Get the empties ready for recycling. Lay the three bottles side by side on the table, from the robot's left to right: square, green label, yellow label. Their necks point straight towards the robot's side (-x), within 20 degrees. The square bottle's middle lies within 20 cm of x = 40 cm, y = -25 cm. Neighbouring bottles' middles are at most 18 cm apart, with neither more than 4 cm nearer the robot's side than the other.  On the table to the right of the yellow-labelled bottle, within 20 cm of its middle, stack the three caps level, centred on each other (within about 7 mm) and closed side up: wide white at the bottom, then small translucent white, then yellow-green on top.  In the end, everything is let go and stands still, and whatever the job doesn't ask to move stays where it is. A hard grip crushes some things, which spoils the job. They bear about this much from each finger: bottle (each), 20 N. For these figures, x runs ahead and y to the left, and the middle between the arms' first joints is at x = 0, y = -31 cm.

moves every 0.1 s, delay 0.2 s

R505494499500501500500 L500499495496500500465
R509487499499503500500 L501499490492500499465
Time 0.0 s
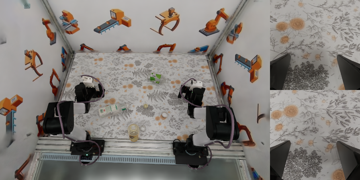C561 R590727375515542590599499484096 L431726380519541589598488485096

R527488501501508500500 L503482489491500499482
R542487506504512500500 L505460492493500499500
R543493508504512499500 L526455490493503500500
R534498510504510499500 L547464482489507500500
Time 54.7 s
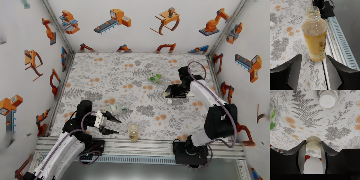C561 R550713360480597517505518402029 L479695301598515486485507401050

R520530491488506487500 L501512500494499502500
R515526491491505491500 L501512500495499502500
R511517491494504493500 L501511500495499502500
R510513492495503494500 L501511500495499502500
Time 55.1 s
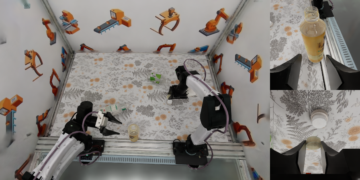C561 R556721359495600504501504400029 L480695300598515486485505401050

R510513492495503495500 L501511500495499502500
R510512492495503495500 L501510500496500502500
R509512491495503495500 L501505500497500501500
R509512491495503495500 L501503501
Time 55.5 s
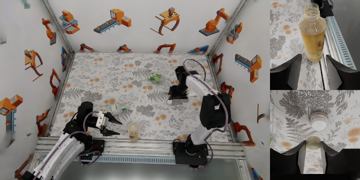C561 R556721360496600503500503400029 L480697300598515486486502401050

R508511491495503496500 L500503501
R506508493496502497500 L500502500
R504504495498501498500
R502501497
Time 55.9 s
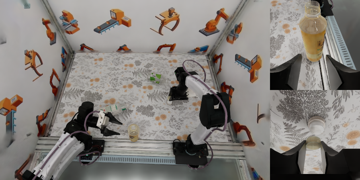C561 R557724358499600500499500400029 L480698300598516486486500401050

R501500497
hold
hold
hold
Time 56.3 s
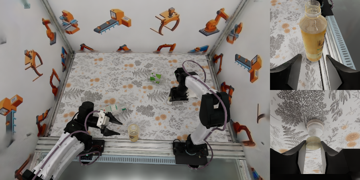C561 R558725358500600499498499400029 L480698301598516486486500401050

hold
hold
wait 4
R500504501 L505498505501497500540
R499508502501500501500 L511495511503494499540
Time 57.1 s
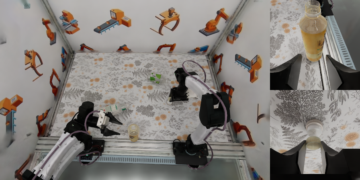C561 R558725357500600499498499400029 L480698301598516486486500401050

R500511501 L523493513504493497521
R499511503 L532488515506491495500
R498508508503500501500 L539489512505492494500
R497504511504500501500 L543491513504492494500
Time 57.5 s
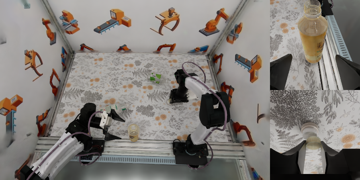C561 R559727354501600495498495400029 L484700299597517485485499401090

R497502512505500501500 L539494512502493495500
R497502512505500501500 L533494511503493496500
R497502512505500501500 L525491510503494495500
R497502512504500501500 L519491506503496495500
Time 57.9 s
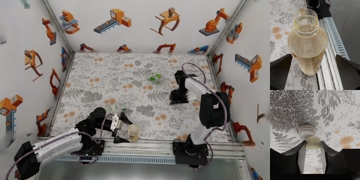C561 R559728354501600495498495400029 L495704297596520482482497402091

R497501511504500501500 L513488508503496495500
R497501510504500501500 L509487508503496495500
R498501508 L507486508503497495500
R498501505 L506486507503497495500
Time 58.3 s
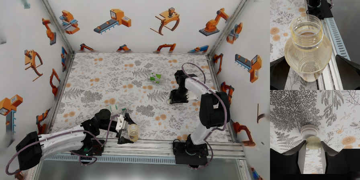C561 R559728355501600496498496400029 L499706296596521482483496402091

R499501502 L506486506503497495500
L506486506503497495500
L505488506503498495500
L503490505502499496500
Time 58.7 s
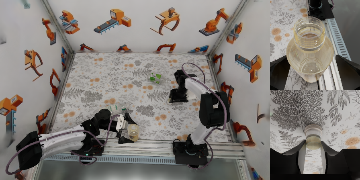C561 R558728357500600499498499400029 L499705297597520484484497401091

L502492503502499498500
L501496502
L501497501
L501498501
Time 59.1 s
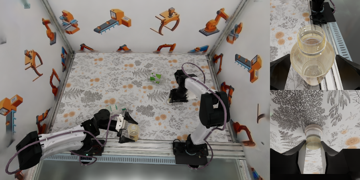C561 R558728357500600499497499400029 L500703298597517485485500401091

L501497501
hold
hold
L499503499
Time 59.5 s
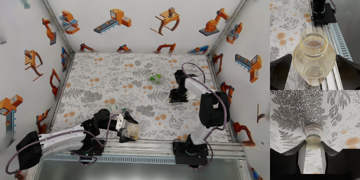C561 R558728357500600499497499400029 L501702298598516486486500401091

L499503499
L499503499
L499503499
L499503499
L499502499
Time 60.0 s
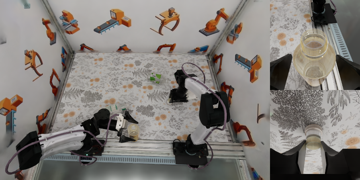C561 R558728357500600499497499400029 L501702298598517486486500401091

hold
hold
hold
hold
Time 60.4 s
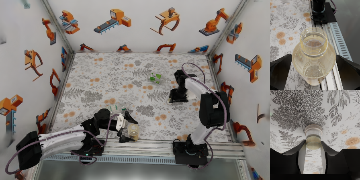C561 R558728357500600499497499400029 L501702298597517486486499401091

R500500499499500500521 L500501500500500500495
R500500499499500500521 L500501500500500500495
R500500499499500500512 L500501500500500500494
L500500500500500499494
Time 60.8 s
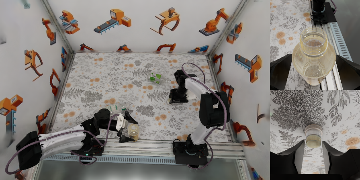C561 R558728357500600499497499400043 L501702298597518486486499401088

L500500500500500499494
L500500500500500499494
L500500500500500499494
L500500500500500499494
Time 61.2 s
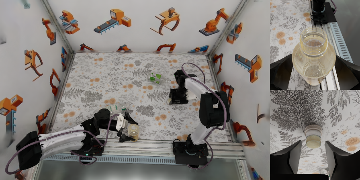C561 R558729357500600499497499400049 L501702298597518486486499401080

L500500500500500499494
L500500500500500499494
L500500500500500500494
L499501499500500500494
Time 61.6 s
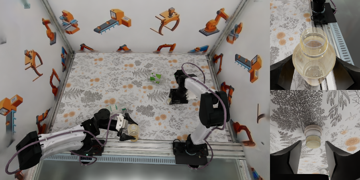C561 R558729357500600499497499400049 L501702298598517486486500401071

L499502499499500500494
L499503499499500501494
R499499502 L500503500499500501495
R499499502 L500501500
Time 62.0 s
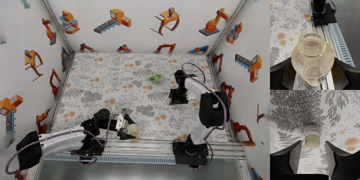C561 R559729356500600498497498400049 L501702298598516486486500401062

hold
hold
R501489496499496500500 L497499499498500503500
R502478492498493500500 L495498498497500506500
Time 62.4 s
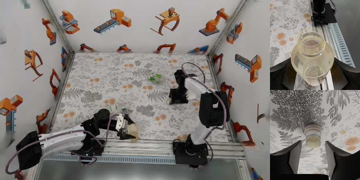C561 R558728357500600498497498400049 L501702298598517486486500401061

R510467495502478500500 L496483503501499509500
R517461498507464500500 L498466509506497511500
R527467501512454499500 L506465530523496517500
R532474503516447498500 L512475546537495524500
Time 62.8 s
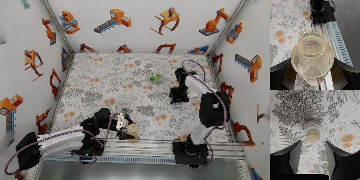C561 R559724357500600497507497400049 L500700298597521486486498401061

R534482502516444496500 L515497552543499533500
R535487504517443494500 L514516553543501540500
R535490506518443491500 L510517550542507542500
R535492507518444489500 L507508548542512542500
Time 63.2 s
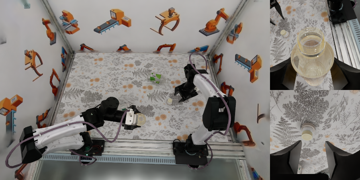C561 R569717356500600506549506413049 L508688311592539499487527405061

R534492509518445487500 L508500546540518541500
R534491511518447486500 L506501544537521543500
R530492511517455486500 L503504541533525545500
R527492511516462487500 L501505538531528546500
